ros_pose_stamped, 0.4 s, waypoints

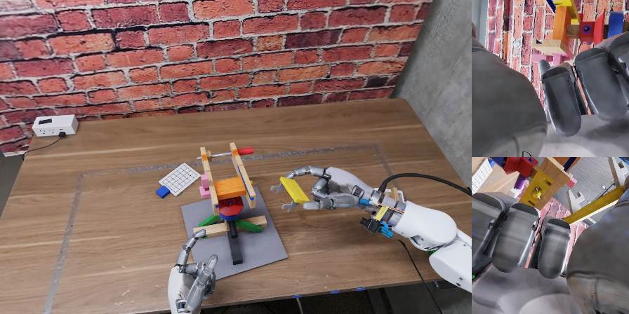R 416 -132 268, -21 97 -13, -96 -18 23, 73, tips -68 -125 232, -67 -213 232, -26 -147 133, -5 -150 127, 11 -158 120. L 345 71 219, 40 -80 45, 88 19 -44, 75, tips -84 126 218, -84 215 217, -34 149 119, -14 153 120, 4 157 115. Camera 41 66 873, 64 -10 -76, -15 -99 0
right_pose: {position: {x: 0.4161, y: -0.1317, z: 0.2682}, orientation: {x: -0.526, y: 0.535, z: 0.558, w: 0.354}}
right_gripper: {position: 0.0733}
right_thumb: {thumb_x: -0.0682, thumb_y: -0.1246, thumb_z: 0.2321}
right_index: {index_x: -0.0667, index_y: -0.2128, index_z: 0.2321}
right_middle: {middle_x: -0.0262, middle_y: -0.1472, middle_z: 0.1325}
right_ring: {ring_x: -0.0051, ring_y: -0.1500, ring_z: 0.1270}
right_little: {little_x: 0.0114, little_y: -0.1582, little_z: 0.1204}
left_pose: {position: {x: 0.3448, y: 0.0712, z: 0.2194}, orientation: {x: 0.153, y: 0.502, z: -0.616, w: 0.587}}
left_gripper: {position: 0.0753}
left_thumb: {thumb_x: -0.0841, thumb_y: 0.1256, thumb_z: 0.2175}
left_index: {index_x: -0.0840, index_y: 0.2147, index_z: 0.2172}
left_middle: {middle_x: -0.0338, middle_y: 0.1493, middle_z: 0.1194}
left_ring: {ring_x: -0.0143, ring_y: 0.1531, ring_z: 0.1195}
left_little: {little_x: 0.0038, little_y: 0.1571, little_z: 0.1147}

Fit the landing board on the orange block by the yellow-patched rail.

right_pose: {position: {x: 0.4627, y: -0.1434, z: 0.2555}, orientation: {x: -0.581, y: 0.563, z: 0.485, w: 0.331}}
right_gripper: {position: 0.0308}
right_index: {index_x: -0.0666, index_y: -0.2127, index_z: 0.2321}
right_middle: {middle_x: -0.0262, middle_y: -0.1472, middle_z: 0.1324}
right_ring: {ring_x: -0.0051, ring_y: -0.1499, ring_z: 0.1271}
left_pose: {position: {x: 0.3447, y: 0.0714, z: 0.2195}, orientation: {x: 0.153, y: 0.502, z: -0.616, w: 0.587}}
left_gripper: {position: 0.0779}
left_thumb: {thumb_x: -0.0840, thumb_y: 0.1258, thumb_z: 0.2176}
left_index: {index_x: -0.0838, index_y: 0.2144, index_z: 0.2172}
left_middle: {middle_x: -0.0338, middle_y: 0.1492, middle_z: 0.1195}
left_little: {little_x: 0.0038, little_y: 0.1572, little_z: 0.1146}
